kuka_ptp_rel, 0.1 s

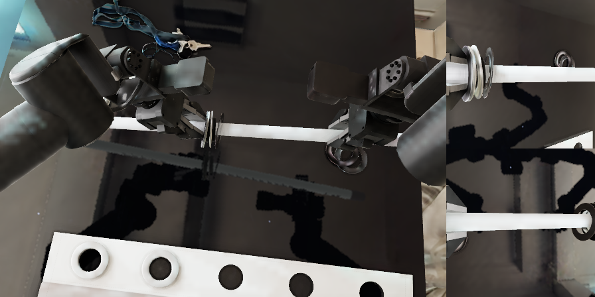R joints -56 -47 65 -110 3 57 73, 451 -159 159, 2 25 -97, 100 -3 2, 22. L joints -42 39 -54 -97 4 36 -64, 455 80 113, -1 -57 -82, -100 2 0, 21. Camera 144 27 857, 35 0 -94, 11 -99 4

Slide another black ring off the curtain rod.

R: PTP_REL {A1 3.61, A2 -0.67, A3 -1.26, A4 -1.77, A5 -1.02, A6 -0.73, A7 -2.96}
R: GRIP(0.0)
L: PTP_REL {A1 2.11, A2 2.18, A3 -0.10, A4 -3.80, A5 -0.29, A6 2.05, A7 1.60}
L: GRIP(0.0)
